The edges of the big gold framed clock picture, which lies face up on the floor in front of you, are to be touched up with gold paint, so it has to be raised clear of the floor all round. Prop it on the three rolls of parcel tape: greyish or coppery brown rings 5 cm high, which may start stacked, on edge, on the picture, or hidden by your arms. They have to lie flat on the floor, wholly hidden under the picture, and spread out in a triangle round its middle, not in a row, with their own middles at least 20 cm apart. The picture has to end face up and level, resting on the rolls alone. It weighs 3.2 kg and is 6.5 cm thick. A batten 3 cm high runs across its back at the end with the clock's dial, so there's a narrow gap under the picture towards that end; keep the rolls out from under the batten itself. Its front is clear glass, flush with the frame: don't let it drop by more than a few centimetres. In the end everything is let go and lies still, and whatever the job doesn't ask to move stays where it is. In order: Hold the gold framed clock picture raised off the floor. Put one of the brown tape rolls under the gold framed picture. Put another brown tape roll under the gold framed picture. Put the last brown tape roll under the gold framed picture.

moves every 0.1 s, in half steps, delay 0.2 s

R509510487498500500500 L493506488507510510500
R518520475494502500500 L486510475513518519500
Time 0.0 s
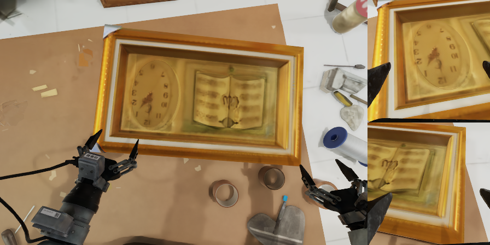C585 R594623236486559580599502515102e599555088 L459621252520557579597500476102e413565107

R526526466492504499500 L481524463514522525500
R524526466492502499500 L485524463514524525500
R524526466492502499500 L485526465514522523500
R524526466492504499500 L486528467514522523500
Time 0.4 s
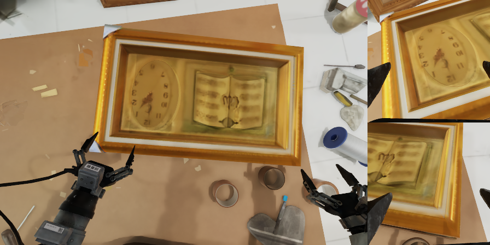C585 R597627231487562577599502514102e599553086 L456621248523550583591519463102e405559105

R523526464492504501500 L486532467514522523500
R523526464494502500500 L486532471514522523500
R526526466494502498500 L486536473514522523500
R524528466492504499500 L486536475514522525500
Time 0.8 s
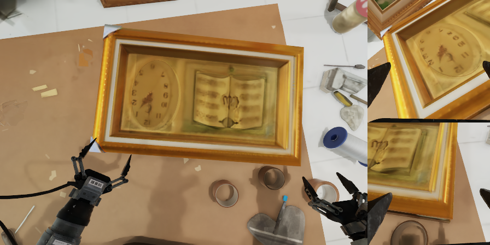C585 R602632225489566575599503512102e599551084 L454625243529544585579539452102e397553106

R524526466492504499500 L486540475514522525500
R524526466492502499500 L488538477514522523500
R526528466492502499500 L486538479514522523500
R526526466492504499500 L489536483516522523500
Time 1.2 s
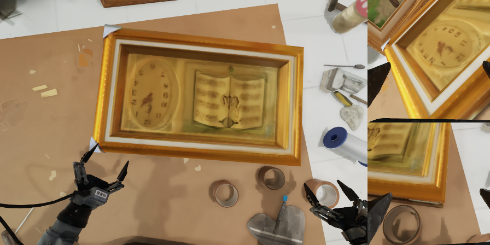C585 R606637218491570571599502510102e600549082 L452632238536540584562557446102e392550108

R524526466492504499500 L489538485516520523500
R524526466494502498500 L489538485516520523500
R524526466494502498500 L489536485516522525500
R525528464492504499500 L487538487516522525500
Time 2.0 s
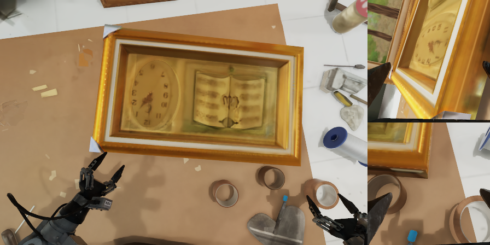C585 R615647206495576564600502506102e600546079 L449644233550534580519585452102e389552117

R524530470494502498500 L492540495514522525500
R524532470492504499500 L494538498516522523500
R513518483 L496524498509512513500
R511518489496502500500 L494522502509510511500
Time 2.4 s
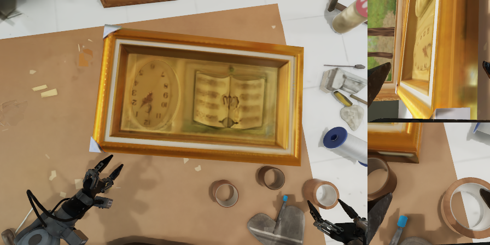C585 R619653200497579561600501504102e601545079 L449651231558534574497592461102e389554123

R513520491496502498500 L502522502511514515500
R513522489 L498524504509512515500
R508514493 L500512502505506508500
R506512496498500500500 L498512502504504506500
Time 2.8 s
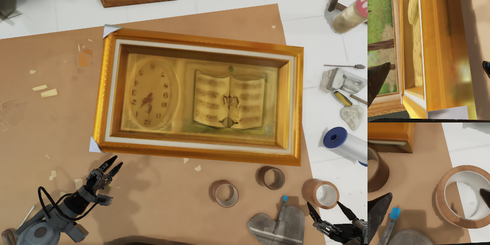C585 R622656198498581559600500503102e601546080 L449656231561535572485593468102e389556127

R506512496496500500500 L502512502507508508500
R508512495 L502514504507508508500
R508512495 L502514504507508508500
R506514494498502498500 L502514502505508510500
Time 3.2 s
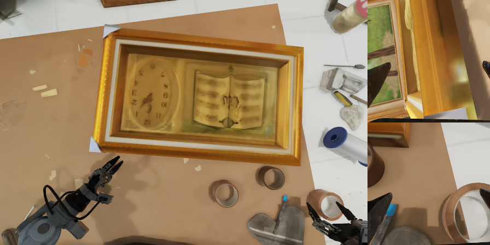C585 R623659197498582558600501503102e601546081 L449658231562535570479594473102e390557129

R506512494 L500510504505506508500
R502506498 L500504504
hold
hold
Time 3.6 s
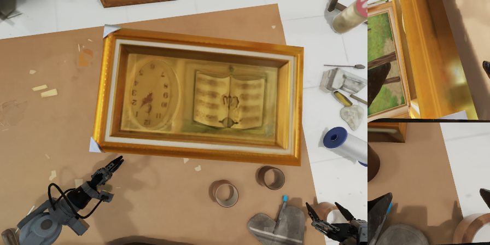C585 R624661196499582557600500502102e601547081 L450660232564536569473593477102e390558131

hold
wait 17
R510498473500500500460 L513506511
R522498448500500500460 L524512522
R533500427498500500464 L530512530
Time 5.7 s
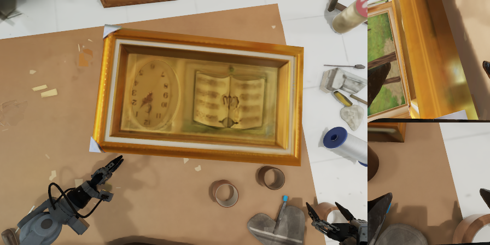C585 R624660195499582558600500503093e601546080 L450660232564536568473593477102e391559132

R535498429498500500483 L528514530
R523500454498502500494 L517508519
R518512465 L517504519
R518516467 L520504523
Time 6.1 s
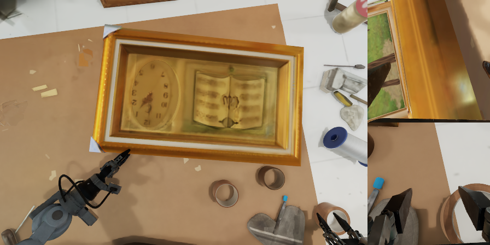C585 R629660183498582557600500502057e601541076 L456662238564535569473594477102e395563135

R519520459 L524502524
R512522477 L517502519
R506524494 L513502513
R500522504 L511502511
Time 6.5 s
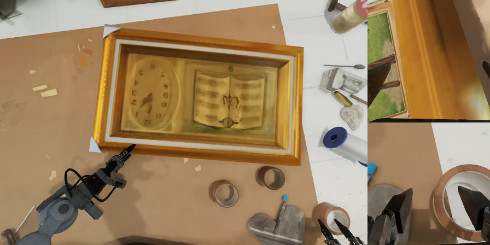C585 R632664178499582557600500502057e601541076 L460663242563535569473593477102e397565138

R500518504 L509502509
R500516502 L507502508
R500516502 L506502506
R500516502 L508502505
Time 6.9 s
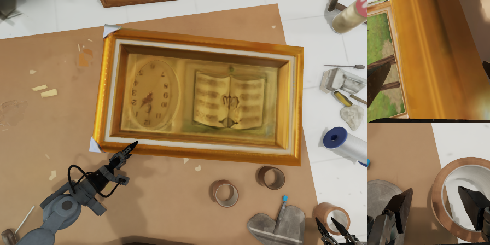C585 R632668178499582557600500502057e601543077 L462663244563535569473593477102e398566139

R502514502 L509502507
R502508500 L504500504
hold
hold
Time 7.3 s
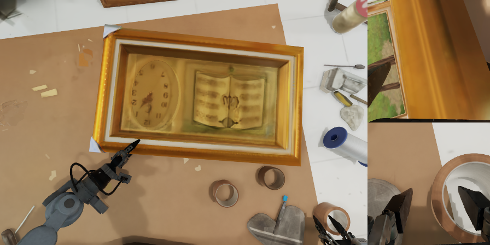C585 R632670179499582557600500502057e600545079 L463663245564535569473593477102e399567140

hold
R500500500500500500460 L500500500498500500460
R500500500500500500460 L500500500498500500460
R500500500500500500460 L498498500500498498460
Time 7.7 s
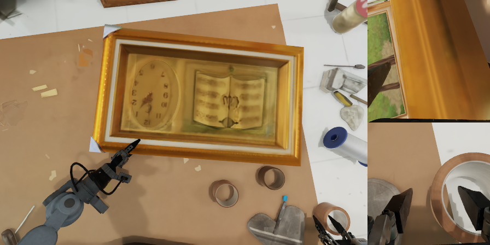C585 R632670179499582557600500502047e600545079 L463664245563536568473593476092e399567140

R500500500500500500473 L500494502502498498460
R500500500500500500486 L500496502502500500460
R500500500500500500485 L500496504500500500460
R500500500500500500485 L500496504
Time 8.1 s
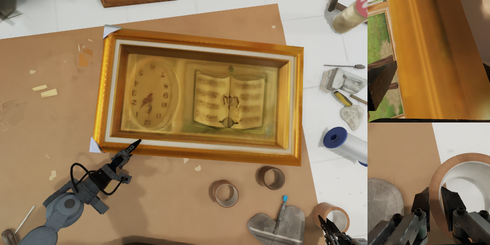C585 R632670179499582557600500502016e601545079 L463664245563536568473593476088e399566139

R491472509500494500490 L500490502
R481444517500490500490 L502484500498498496490
R482430525500488498490 L502480500
R466446534500488500490 L500468502498498494490
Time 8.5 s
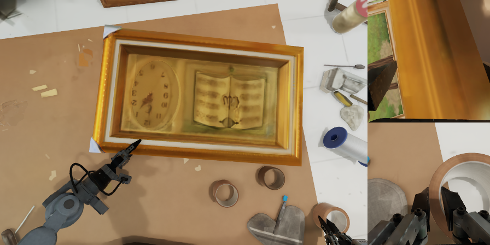C585 R630666180497583556600500505016e602543078 L463663244563537568474593475088e398566139

R455464545502486500490 L498458504498498494490
R448472552502484500490 L498452506498498494490
R466482534500490500490 L500466504500498496460
R465484539502490500490 L502458506498498494460
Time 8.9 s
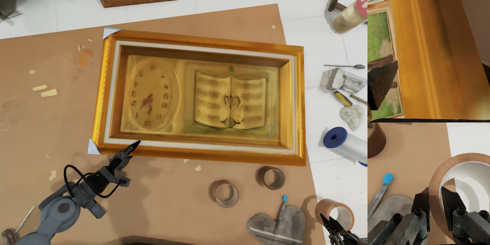C585 R622658187491583555599500515016e605539078 L464658243564537567477593471085e395563136

R455488545500486500490 L504446504495498492460
R446484558502484500490 L503436508495498492490
R465486541502490500490 L503454508500498494460
R463490537500490500490 L505452508499498492460
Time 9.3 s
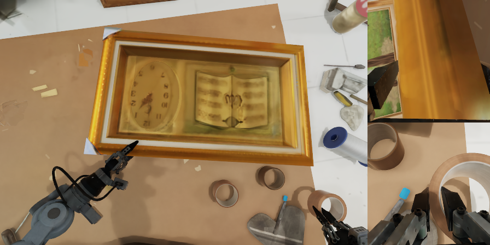C585 R614655195487583555597500523016e607540081 L464650243564538567481592466081e391559133

R455490545500486500490 L507444508495496492460
R446484558502484500490 L507434514495496490460
R465490539502490500490 L505450512499498492460
R461492537502490500490 L507450512500498494460
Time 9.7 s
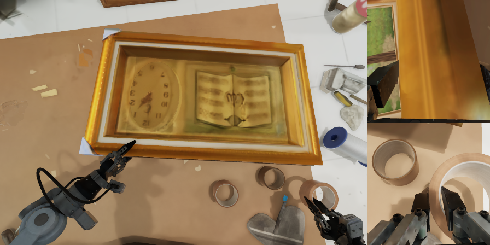C585 R605654204482583553595500532016e610543087 L464642244564538567486591462077e387555131

R451494542500486500490 L509442513497498492460
R442488552500484502490 L507432518497496490460
R463490537502490500490 L507448516499498492460
R460492535502490500490 L507450514499498492460
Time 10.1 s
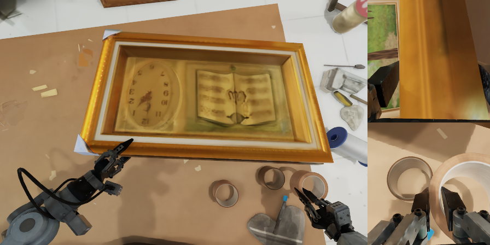C585 R597653211477583551592501540016e611546092 L464635245564538567490590458073e384552130

R449496538500486500490 L509444515497496492460
R439492548500484500490 L508434522497496490460
R460494533502490500490 L507448518499498492460
R456496531502490502490 L507450520498498494460
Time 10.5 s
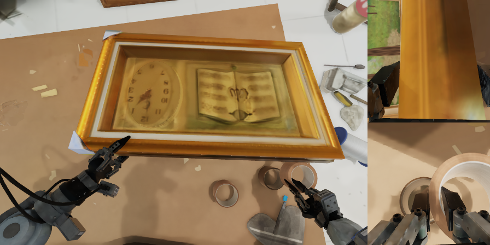C585 R587652218473583549588500548016e612550098 L465627246564538567495589454070e382549130

R444502532500488500490 L510446521494498494460
R435498541500486500490e505518548 L510438525492498495460
R456498527500490500490e508508533 L509452519
R460500523500490500490 L510450523496498496490
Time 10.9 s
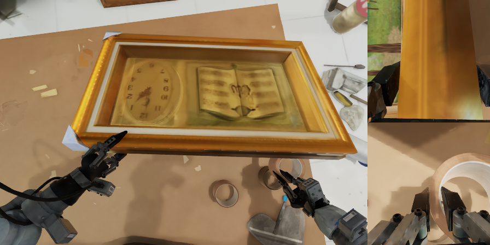C585 R576652225469583547584500555016e612554105 L465620249563541566498585448069e379545131

R448506524500488500490 L512444527490498497490
R432504531502484502490 L514438531488498497490
R455504521500490500490 L512454521494500496490
R457506519500490500490 L512454523496500496490
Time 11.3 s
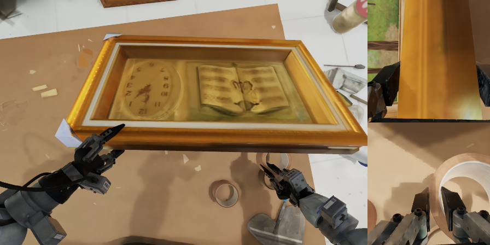C585 R566653229465582544578500562016e611557113 L466613253562547563499581441068e377543134

R443510520500488500490 L514444529492498497490
R430512525500486500490 L515438535490498497490
R455508517500490500490 L514452525494500496490
R459512517500490500490 L512452527494500496490
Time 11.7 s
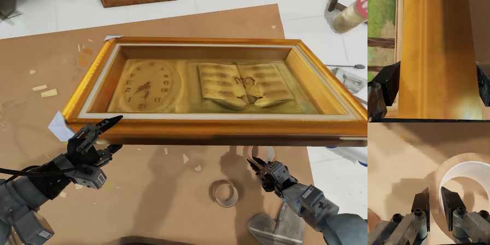C585 R555655233462583541573500568016e609561119 L467606257561551560501575434068e375541138

R449522522500488500490 L512444533492500497490
R432524525500486502490 L513440537490500497490
R459516517500490500490e491510537 L512456527
R469528516500490500490e491508539 L510456529496500498490
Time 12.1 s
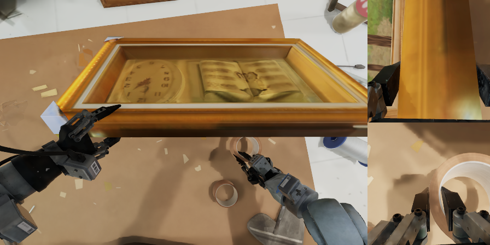C585 R544659237458582538567500574016e605565127 L467600262561556556502569428068e375541144

R471542518500490500490 L510454533492498497490
R469544514500490500490 L510454533492498497490
R477536512500492500490 L510462529494500496490
R488522507 L508470522
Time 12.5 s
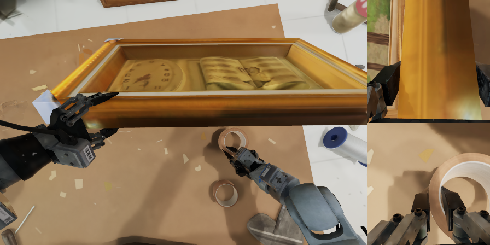C585 R537665240455582535561500579016e602568134 L468594267560560552503564423068e375542150

R496514504 L508472522498500496490
R502512502 L510470523496500496490
R500510502 L510470523496500496490
R502508500 L509474519
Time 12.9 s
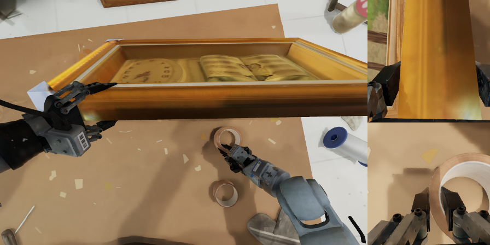C585 R536669241454582534560500580016e599570138 L468591270560562550503560420068e376543154

R502508496 L509478515500500498490
R502508496 L507476516498500498490
R504508496 L507476518498500496490
R504506496 L507476518498500496490
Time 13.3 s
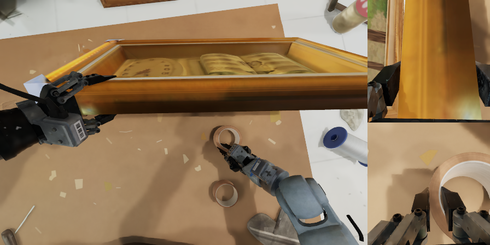C585 R535669242454582534560500580016e599570138 L468589273560564548504558419068e377544158

R504506496 L507480514
R504506496 L507484510
R504506494 L506486506
R504506494 L506486506
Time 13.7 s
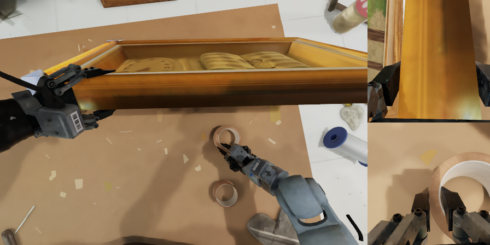C585 R535669242454582535560500580016e599570138 L469588274560565547504556417068e378544160

R504506496 L506486506
R502504496 L506486506
R502504496 L506490504
R502504496 L506490504
R502504496 L504492502
R502504496 L502494502
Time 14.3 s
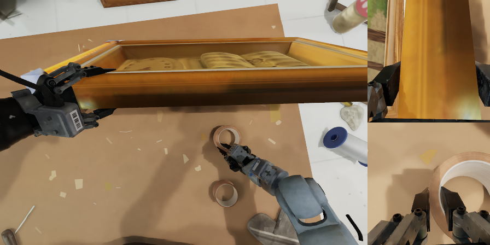C585 R535670242454582534560500580016e599570138 L469587275560564547505556418067e378544161

R502504496 L502494502
R502502496 L502496500
R502502496
R502502496
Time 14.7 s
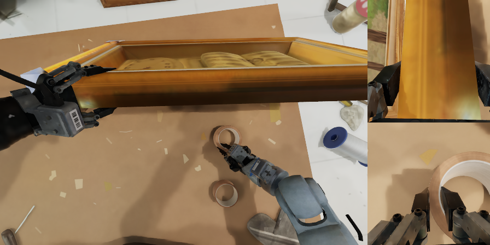C585 R535670242454582534560500580016e599570138 L469586275561564547505557418067e378544161

R502502498
hold
R502502498498500498540
R502502498500500498540
R498496504502498500540
R495492508502500502540
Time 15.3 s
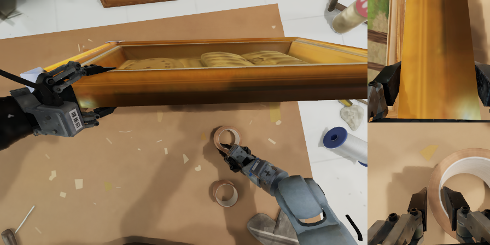C585 R536671240455583533560500580041e599570138 L469586275561563548505557418067e378544161

R497494508502500502540
R496494506502500500536
R498496504500500500521
R498496502500500500508
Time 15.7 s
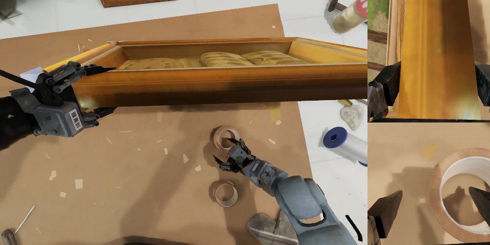C585 R536671241455583534560500580094e599570138 L469586275561563548505557418066e378544161

hold
hold
hold
hold
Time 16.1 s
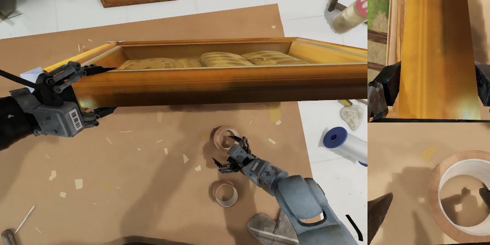C585 R536670241455583534560500580101e601569136 L469586275561563548505557418066e378544161

R515460487
R532420476500500502500
R539416453507504508500
R533432429511510511500
R524468410507510512500
R516488419505508510500
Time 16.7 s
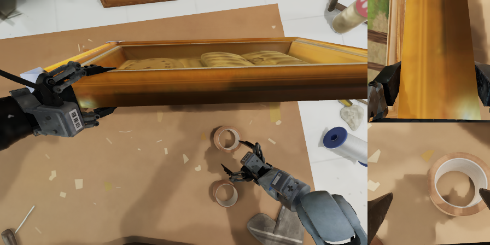C585 R543655233453579539563500578101e608563126 L469586275561563548505557418066e378544161

R514496423505508508500
R511498453502504504500
R509504451502506504500
R512504443506510506500
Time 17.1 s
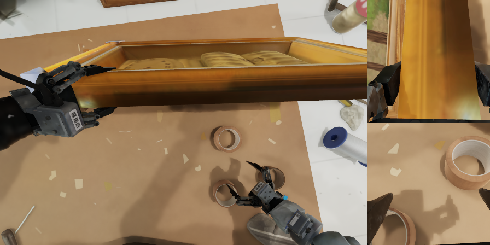C585 R546654219451575543567501574101e612555109 L469586275561563548505557418066e378544161

R514514419502510506500
R508508449500504504500
R509508451502506504500
R512508445506510504500
